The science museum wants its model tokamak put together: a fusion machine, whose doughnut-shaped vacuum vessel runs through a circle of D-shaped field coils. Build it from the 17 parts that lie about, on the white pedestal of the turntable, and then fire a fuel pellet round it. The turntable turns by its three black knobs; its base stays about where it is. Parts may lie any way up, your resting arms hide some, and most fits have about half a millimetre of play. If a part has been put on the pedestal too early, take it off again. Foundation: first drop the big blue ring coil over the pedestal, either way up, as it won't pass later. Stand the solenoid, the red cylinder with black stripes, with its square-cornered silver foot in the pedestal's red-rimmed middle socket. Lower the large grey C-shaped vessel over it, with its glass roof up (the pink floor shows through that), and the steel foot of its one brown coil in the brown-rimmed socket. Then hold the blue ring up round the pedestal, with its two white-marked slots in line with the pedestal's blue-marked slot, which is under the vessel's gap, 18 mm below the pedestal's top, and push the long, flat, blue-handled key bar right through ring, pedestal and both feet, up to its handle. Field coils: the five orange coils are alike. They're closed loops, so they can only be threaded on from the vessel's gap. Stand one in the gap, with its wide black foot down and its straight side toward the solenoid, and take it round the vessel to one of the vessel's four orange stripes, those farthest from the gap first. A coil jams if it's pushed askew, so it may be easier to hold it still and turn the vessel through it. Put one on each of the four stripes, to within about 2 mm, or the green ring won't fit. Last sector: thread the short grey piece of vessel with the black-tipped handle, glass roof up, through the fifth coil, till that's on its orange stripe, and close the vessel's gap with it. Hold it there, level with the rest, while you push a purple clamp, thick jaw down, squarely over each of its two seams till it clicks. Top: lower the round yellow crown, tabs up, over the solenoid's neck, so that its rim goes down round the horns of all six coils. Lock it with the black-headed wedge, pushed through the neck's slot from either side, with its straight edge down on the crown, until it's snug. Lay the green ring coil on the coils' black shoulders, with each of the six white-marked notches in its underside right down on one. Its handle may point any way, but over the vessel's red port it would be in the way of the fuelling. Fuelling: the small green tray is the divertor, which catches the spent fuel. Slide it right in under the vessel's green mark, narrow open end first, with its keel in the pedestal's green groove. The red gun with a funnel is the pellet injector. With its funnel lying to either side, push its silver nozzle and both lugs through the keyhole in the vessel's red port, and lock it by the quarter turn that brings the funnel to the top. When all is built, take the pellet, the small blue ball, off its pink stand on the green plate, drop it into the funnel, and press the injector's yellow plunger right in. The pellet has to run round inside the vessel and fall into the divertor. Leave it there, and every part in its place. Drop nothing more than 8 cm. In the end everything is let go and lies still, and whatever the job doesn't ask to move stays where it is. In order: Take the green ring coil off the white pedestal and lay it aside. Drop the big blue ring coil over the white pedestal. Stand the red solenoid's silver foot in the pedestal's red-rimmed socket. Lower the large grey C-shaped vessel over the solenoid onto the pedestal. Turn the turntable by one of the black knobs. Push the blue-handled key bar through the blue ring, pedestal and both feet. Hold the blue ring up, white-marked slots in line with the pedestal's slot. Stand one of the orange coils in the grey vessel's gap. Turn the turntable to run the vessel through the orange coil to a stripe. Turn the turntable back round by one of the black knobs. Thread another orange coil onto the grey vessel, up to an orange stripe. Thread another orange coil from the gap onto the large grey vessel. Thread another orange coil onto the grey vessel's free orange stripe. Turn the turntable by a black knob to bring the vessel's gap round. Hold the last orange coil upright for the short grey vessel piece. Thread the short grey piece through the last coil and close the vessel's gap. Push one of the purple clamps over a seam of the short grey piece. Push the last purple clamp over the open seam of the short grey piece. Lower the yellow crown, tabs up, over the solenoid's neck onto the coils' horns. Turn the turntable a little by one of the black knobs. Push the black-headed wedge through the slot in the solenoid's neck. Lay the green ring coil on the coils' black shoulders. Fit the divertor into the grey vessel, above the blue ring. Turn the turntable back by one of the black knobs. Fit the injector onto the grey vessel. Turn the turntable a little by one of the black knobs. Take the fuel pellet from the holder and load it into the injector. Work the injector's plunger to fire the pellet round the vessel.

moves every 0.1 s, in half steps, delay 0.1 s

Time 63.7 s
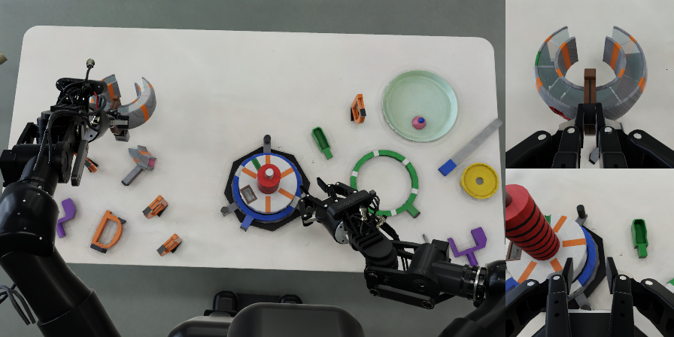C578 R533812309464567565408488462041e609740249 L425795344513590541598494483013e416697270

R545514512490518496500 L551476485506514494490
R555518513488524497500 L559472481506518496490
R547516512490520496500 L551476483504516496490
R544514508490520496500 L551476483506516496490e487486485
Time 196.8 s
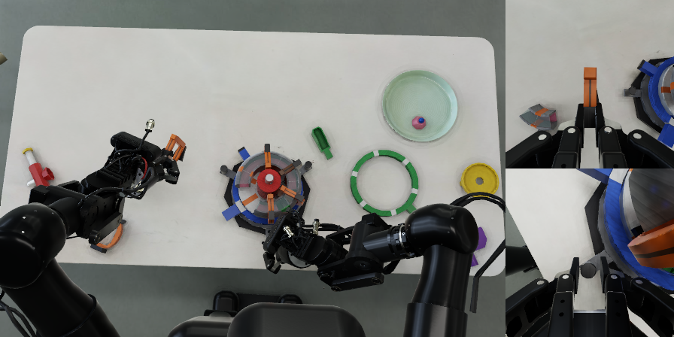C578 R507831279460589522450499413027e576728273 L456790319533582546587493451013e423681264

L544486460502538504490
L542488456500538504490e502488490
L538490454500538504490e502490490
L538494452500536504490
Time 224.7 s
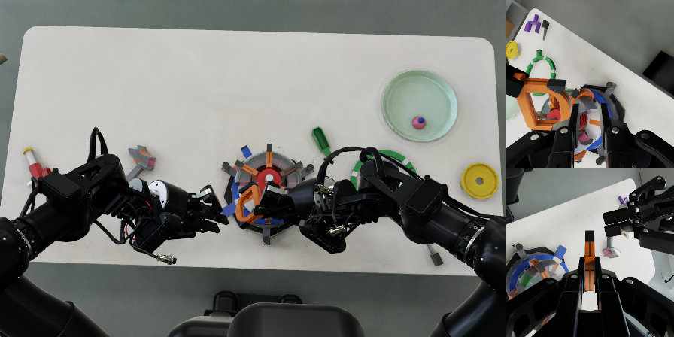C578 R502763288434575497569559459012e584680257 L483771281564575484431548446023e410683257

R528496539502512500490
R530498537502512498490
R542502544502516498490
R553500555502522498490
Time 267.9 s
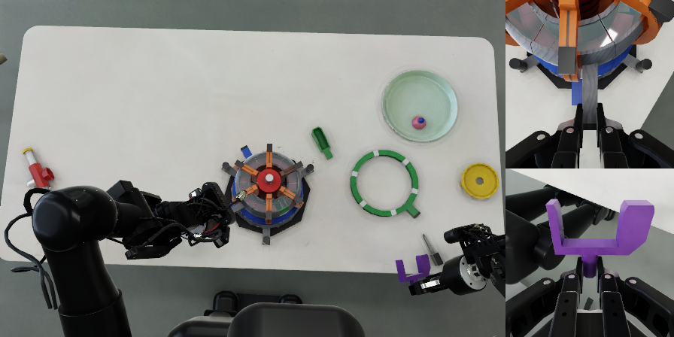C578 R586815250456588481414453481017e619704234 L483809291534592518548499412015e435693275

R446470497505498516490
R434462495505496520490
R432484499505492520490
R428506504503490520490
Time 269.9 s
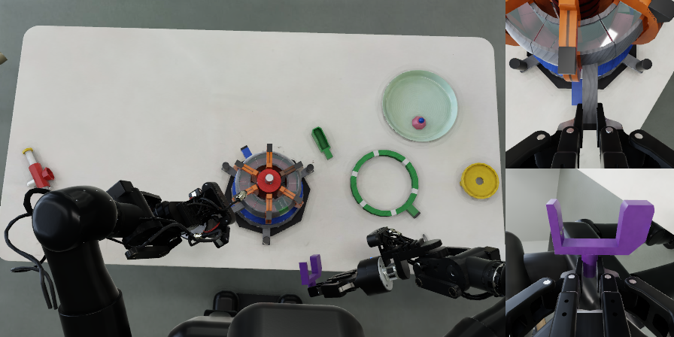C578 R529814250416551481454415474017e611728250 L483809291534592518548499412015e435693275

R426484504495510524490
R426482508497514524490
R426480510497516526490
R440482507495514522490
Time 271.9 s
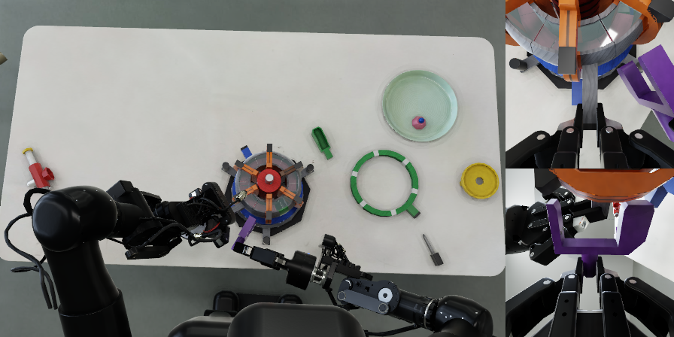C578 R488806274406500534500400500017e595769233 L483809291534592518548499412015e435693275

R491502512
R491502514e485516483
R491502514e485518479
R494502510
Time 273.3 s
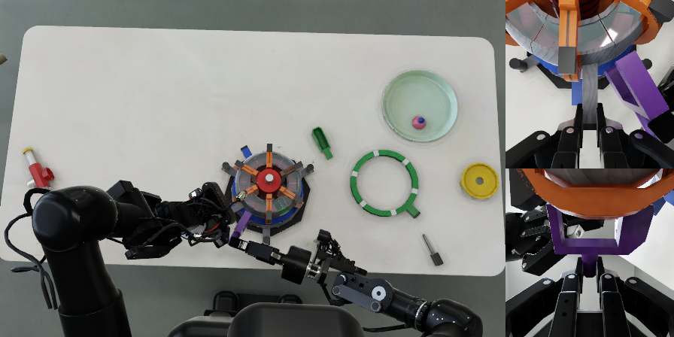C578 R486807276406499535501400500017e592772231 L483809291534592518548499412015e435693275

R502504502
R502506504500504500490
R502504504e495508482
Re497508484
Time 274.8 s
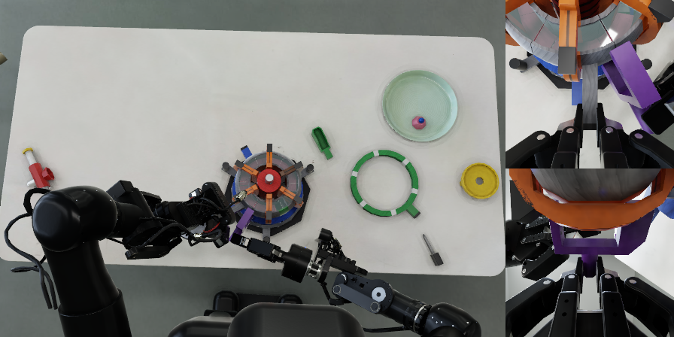C578 R488807279407499536501400500017e591773229 L483809291534592518548499412015e435693275

R506502510
R509502512
R506500510
R507498512
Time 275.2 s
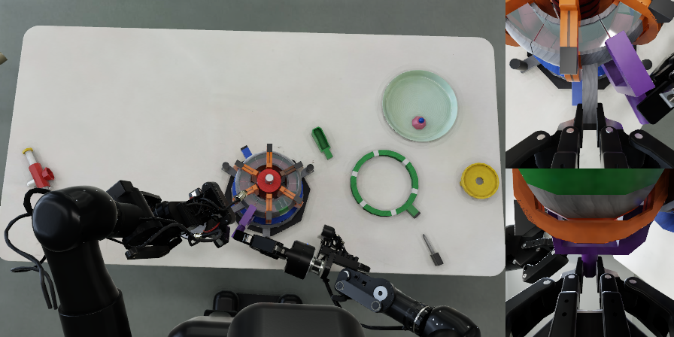C578 R489808280407500536500400500017e591773227 L483809291535592518548500412015e435693275

R509498514e496504492
R509498514e493506488
R509498514
R507498512
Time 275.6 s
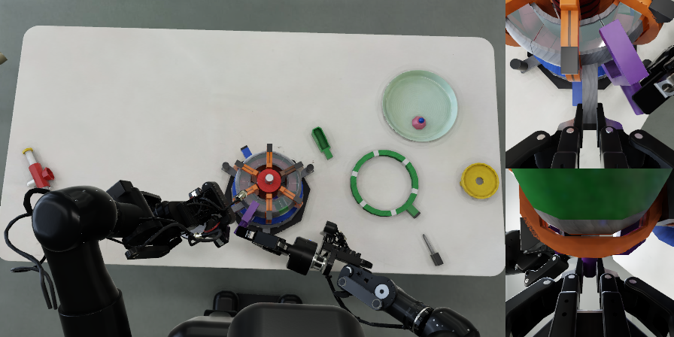C578 R490808282407500537500400500017e590774227 L483809291535592518548500412015e435693275

R504498510
R506498510
R509498512
R507498512e494506492
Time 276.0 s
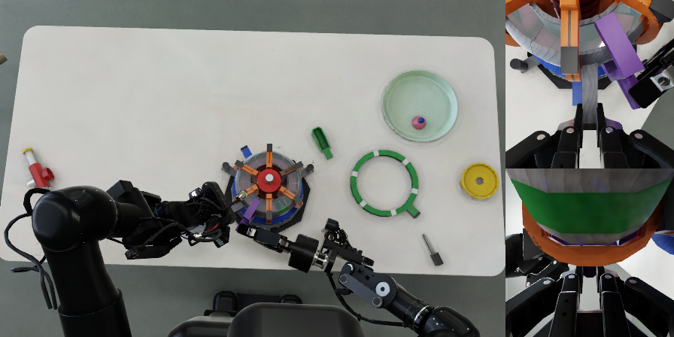C578 R491808284407500536500400500017e590774227 L483809291535592518548500412015e435693275

R509500512e492506492
R509498516
R507500512
R502498504
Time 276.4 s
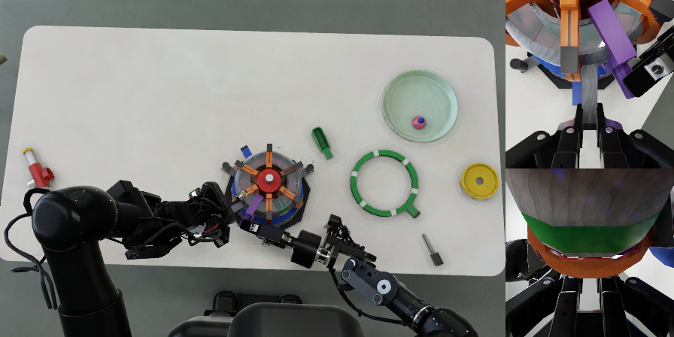C578 R492808286407500536501400500017e590774227 L483809291534592518548500412015e435693275

R502498504
R502498504
R502500504
R502500504
R502498504
R502500504
R502500504
R502500502
R502500500
R502500500500500500524 L500500500500500500514
R502500500500500500524 L500500500500500500509
R502500500500500500519 L500500500500500500506
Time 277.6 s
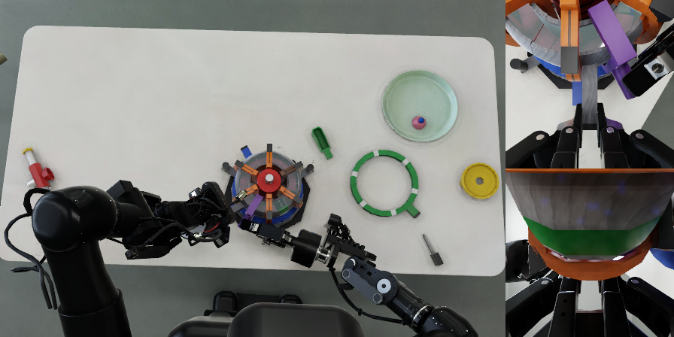C578 R492807287407499537501400500035e590774227 L483809291535592518548500412023e435693275

R500502496
R500502496
R500502496
R498502496
R498502496 L494484496
L488468495
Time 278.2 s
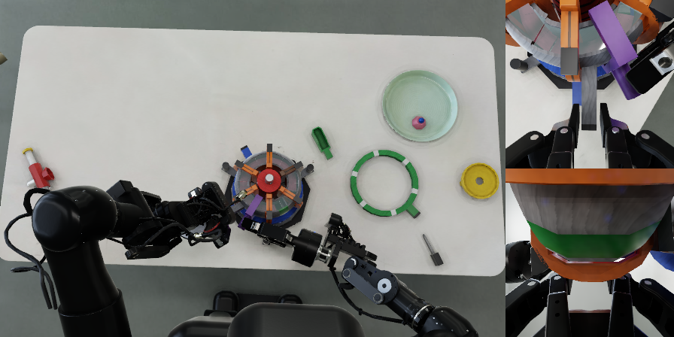C578 R492808286407499537501400500039e590774227 L483809290535592518548499412023e435692275

L486460495
L486458497
Re491506488 L494464494496496498500
Re491508486 L500470494492490494500
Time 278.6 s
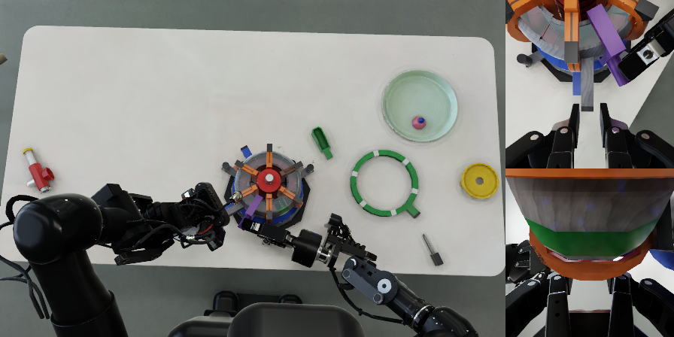C578 R492808286407499536500400500039e590774227 L480802289534592517548498412023e431686271

L510480490485482489500
L515488485481476485500
L517494485479474483510
L515498487477472485510
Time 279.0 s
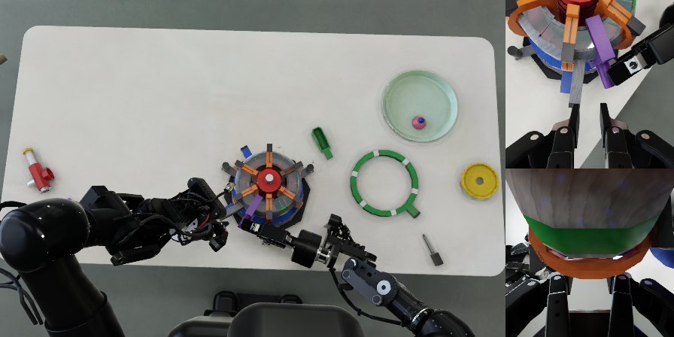C578 R492808286407499537501400500039e589775225 L482798286540591512559484421025e427685269

L513500489477472485506
L514498491479474485500
L512498493477472485500
L510498496477472485500
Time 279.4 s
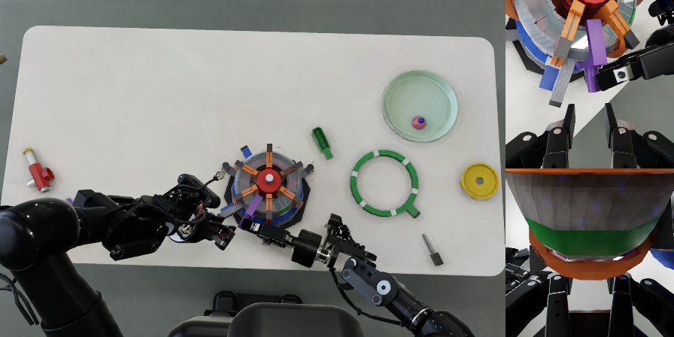C578 R492808286407499537501400500039e589775225 L486798283549587505571463441032e422689269

Re494506490 L506500498479472487500
Re491506488 L506500500479472487500
L504498502477472487500
L502498504477470487500e468524496
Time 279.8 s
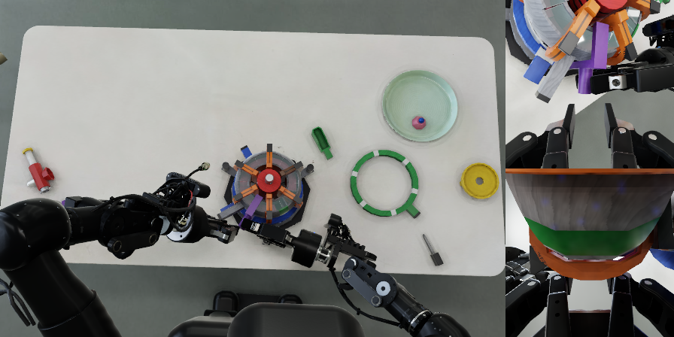C578 R492808286407499537501400500039e588776224 L487797282557582502577448463032e418693269

L498498506479470487500e468524494
L494500506479470487500
L492500510479470489500
L489500511479468489500
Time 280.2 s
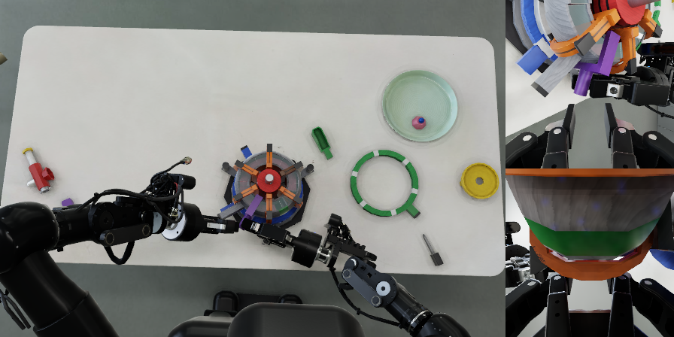C578 R492808286407499537501400500039e588776224 L487797284564577503577437489032e413696268

L492500508490482494500
L494502502498494498500
hold
hold
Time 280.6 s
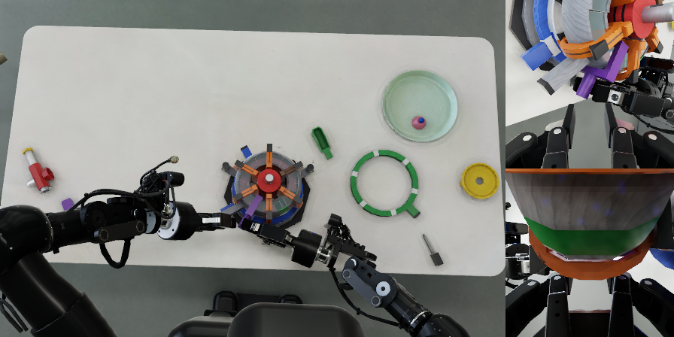C578 R492808286407499537501400500039e588776224 L486797285566575505575434498032e411698268

hold
hold
L494500504492488496500
L489500511482474491500
L479502515479468489500
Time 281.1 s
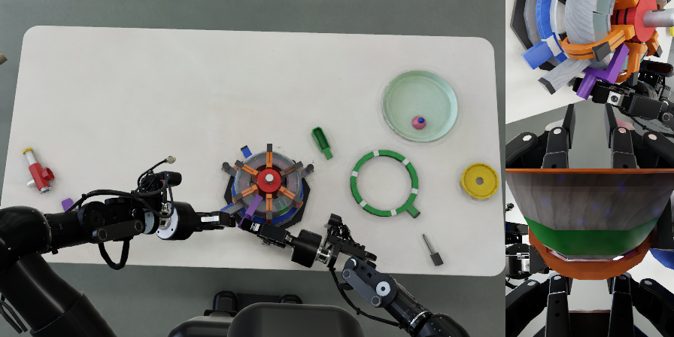C578 R492808286407499537501400500039e588776224 L485797285567574506574433506032e410698267

L475502517482468491500
L471502517482466491500
L469502518482466491500
L463504518484466493500
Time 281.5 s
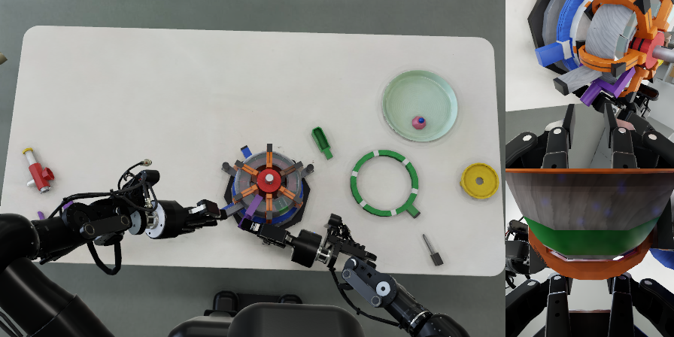C578 R492808286407499537501400500039e588776224 L480797288570570512564430532032e405700264

L461502520484466493500
L457502518484466491500
L453504516486466493500
L449504517486464493500
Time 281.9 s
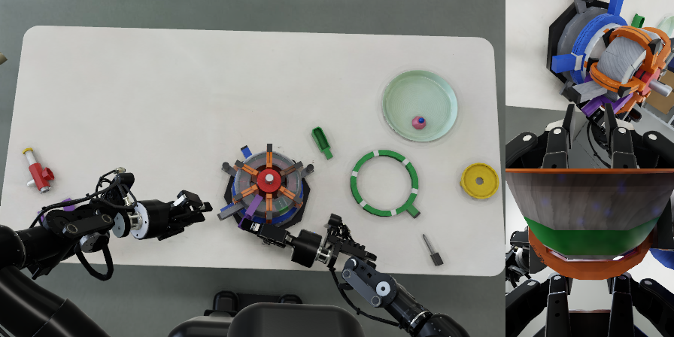C578 R492808286407499537501400500039e588776224 L471798292570568522548433556032e399702259

L449502517486464493500
L447502515488464493500
L447502513488464493500
L442502511488464491500
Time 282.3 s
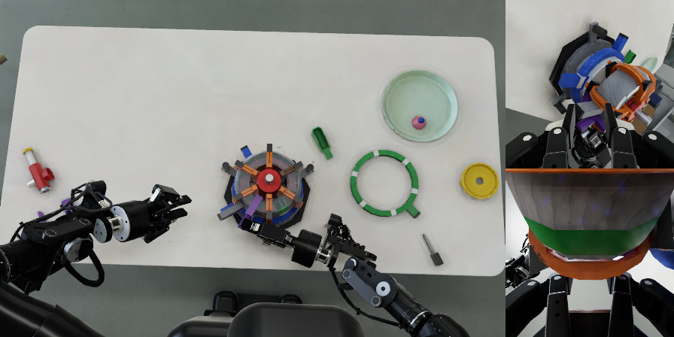C578 R492808286407499537501400500039e588776223 L460798296566567534527437573032e394702253

Re494504492 L442502509490464492500
Re494504492 L438504509490462492500
L440502507490462492500e474506453
L438502505492464492500e476506451
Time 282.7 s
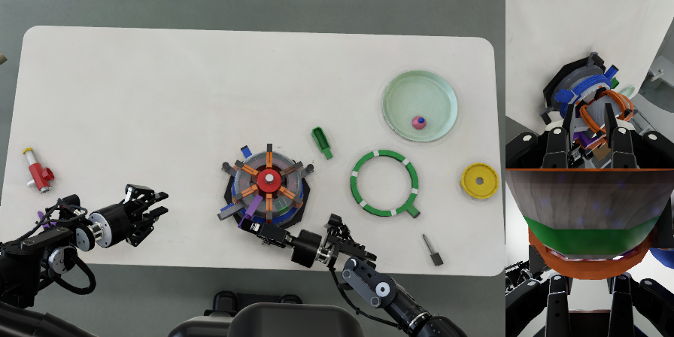C578 R492808286407499537501400500039e587776223 L450799297561567544506441581032e390702246

L438502503492462492500
L438502501492462492500
L438504499492462492500
L436504497494462492500
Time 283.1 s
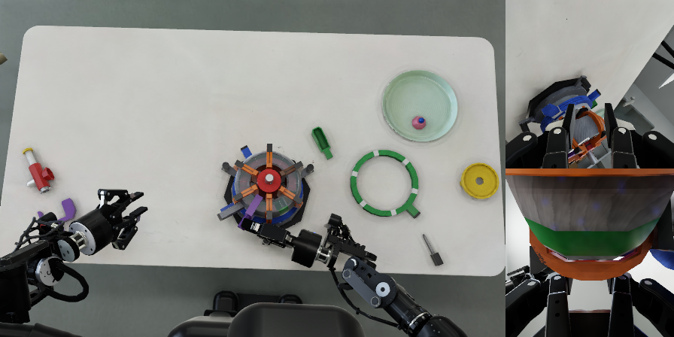C578 R492808286407499537501400500039e587776223 L436799298550567556478447582032e386703237

L438506495494462492500
L437506491494462492500
L437508489494464492500
L439508485494462492500
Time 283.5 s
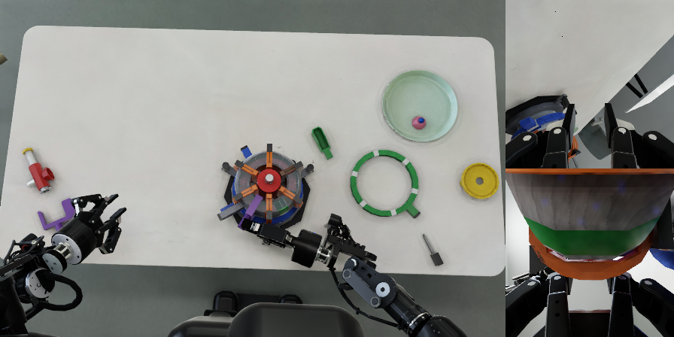C578 R492808286407499537501400500039e587776223 L423801297537567565454453575032e384703230

L441508485494462492500
L443510481494462492500
L443512481496462492500
L447514477496464492500
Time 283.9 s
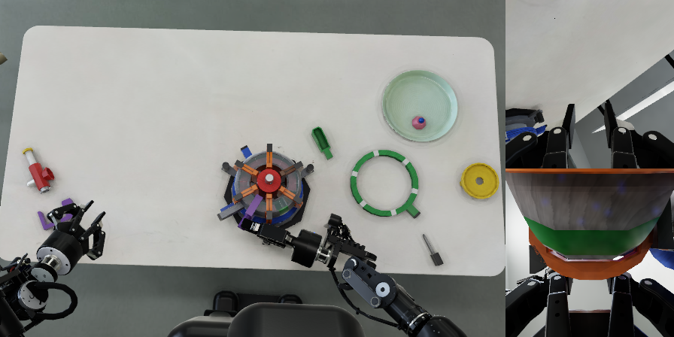C578 R492808286407499537501400500039e587776223 L411802293522568570432459560032e384703226

L449516474494464492500
L453516474494464490500
L457516474496464490500
L459518474494464490500
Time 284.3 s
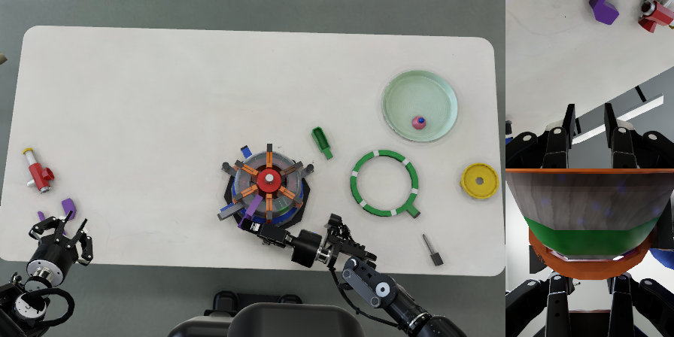C578 R492808286407499537501400500039e587776223 L400805289507569572416465541032e384703226

L465522474494464490500
L469522477496464490500
L473526473495466488500
L477526475495466488500
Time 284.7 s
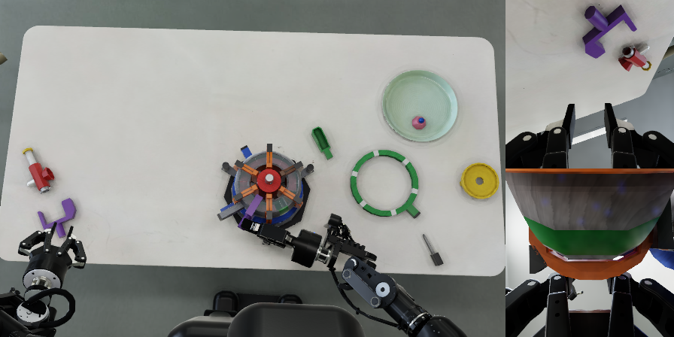C578 R492808286407499537501400500039e587776223 L393810284493572570405474517032e384705231

L479528477495466488500e501518522
L487528483497468486500e501520522
L485530481497466484500
L489532487497466484500
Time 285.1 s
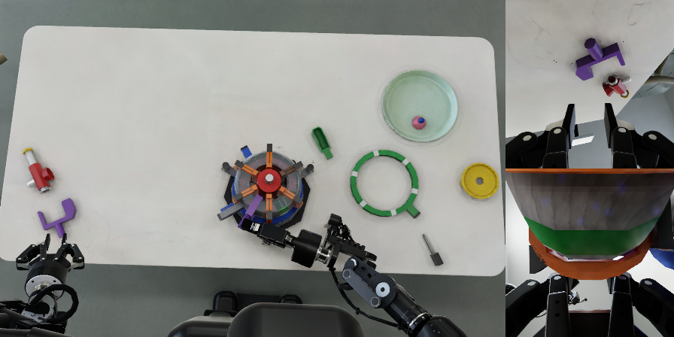C578 R492808286407499537501400500039e587776223 L389815280484574565402482495032e384708235

L494532490499468484500
L498536494501468484500
L498538496501468484500
L500536506501480488500
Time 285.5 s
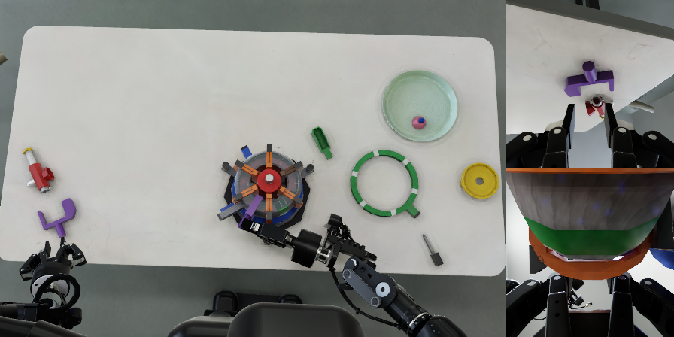C578 R492808286407499537501400500039e587776223 L386821277477577560405494470032e385714240

L497530512502490494500e498528500
L497524512502494498500e498524496
L494522502500494498500
L496518504
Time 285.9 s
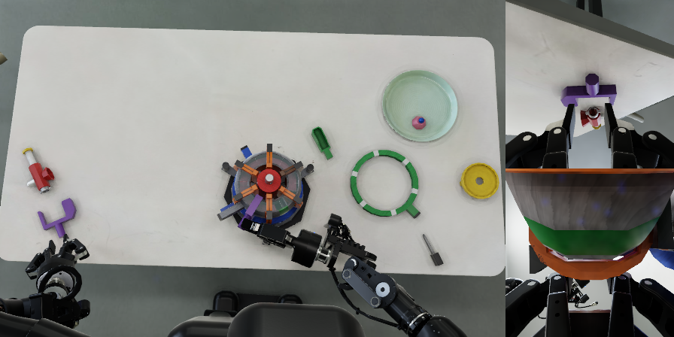C578 R492808286407499537501400500039e587776223 L386828279475577558408499462032e385719241

L496514508500498498500
L498514508500496498500
L496514506
L498512506502498498500e498512492
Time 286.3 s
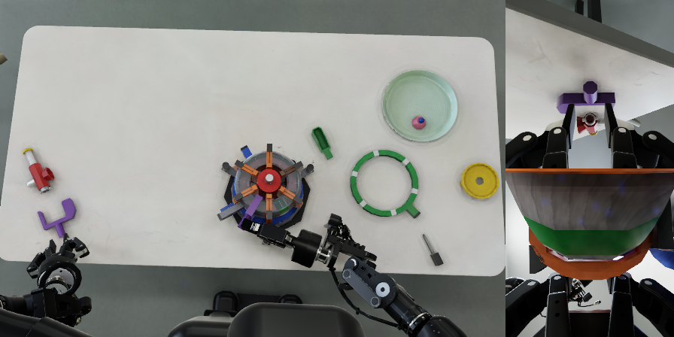C578 R492808286407499537501400500039e587776223 L385830280475578558408500460032e386722242

L498506504e495506488
hold
hold
hold
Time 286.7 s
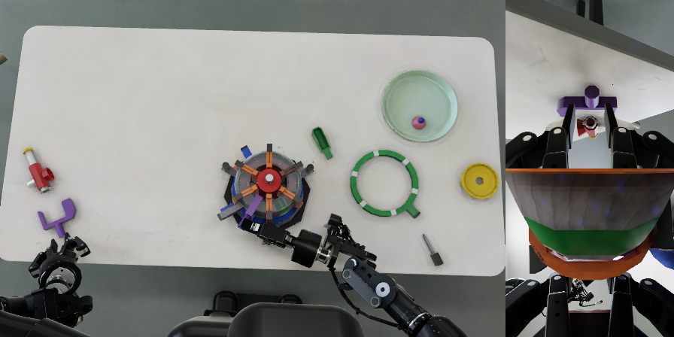C578 R492808286407499537501400500039e587776222 L386831280475578558409501460032e385723241

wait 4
R482502507500506498500 L494512508
R465504512500514496500 L489524519
R455498512500516498500 L491526520
R455498512498516498500 L495524518
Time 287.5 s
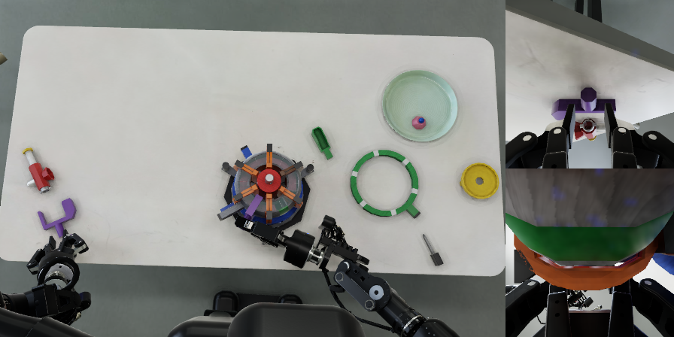C578 R488809288409502542498400500039e584778221 L383834283475577558409501459032e386725242

R463498512498514498500 L497520512
R468498508500512498500 L498516510e500516492
R478500505500508498500 L500510506e497510488
R486498503500504500500e499498512 L498504498
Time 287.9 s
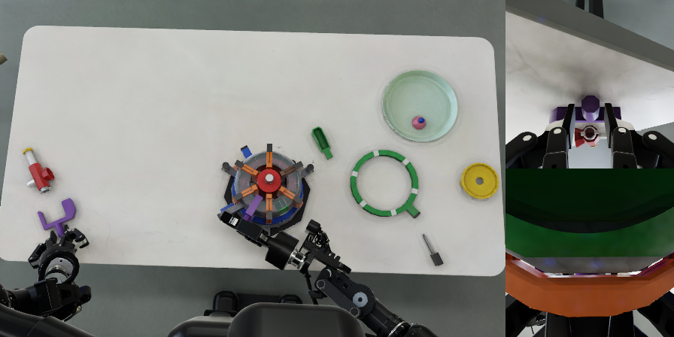C578 R480809290414504551496400501039e578780219 L383838286475577558408501460032e386728242

R494500502500502500460e507496514 L500502496498500500468
R500502500500500498460 L500500500500500500468
R504502502500500500474 L502500502500500500481
R502500500500500500478 L502500502500500500484
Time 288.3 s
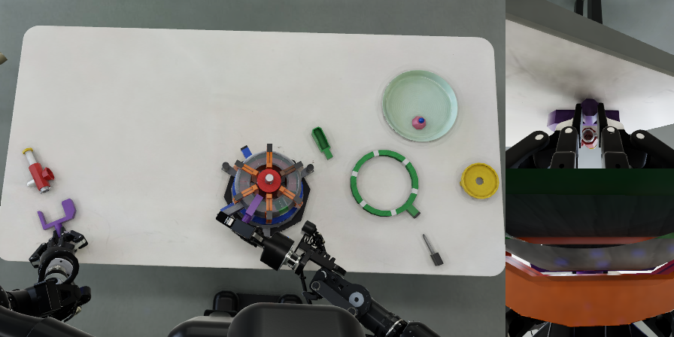C578 R479809290415504552496400501022e578780220 L382838285475578558409500459017e386729242

R502502502500500500478 L502500502500500500484
R502502502500502500478 L502500502500500500484
L500492502
L500484500
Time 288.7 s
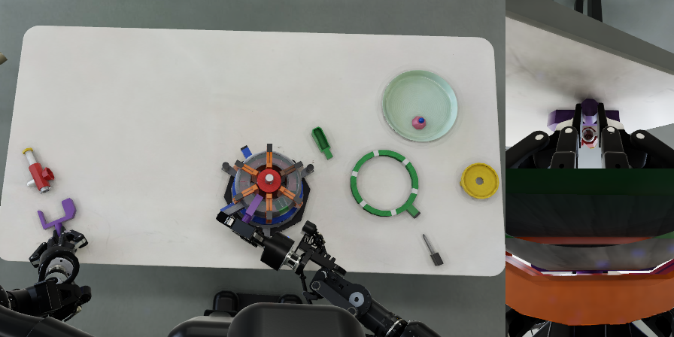C578 R479809290415504552496400501022e578780220 L383838286475578558409500459017e386728242

L500486498
L500488498
Re509496514 L500486500
Re511494515 L498484500
